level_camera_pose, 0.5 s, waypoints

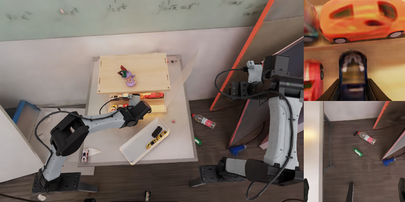R 371 635 387, -2 88 48, 100 0 4, 98. L -89 925 448, -2 74 67, 100 3 0, 29. Camera 956, 1 88 47, 100 -1 0
R593659347498588548600500504098 L478731362498574567600503500029

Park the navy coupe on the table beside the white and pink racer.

L476724354500576565600501500019
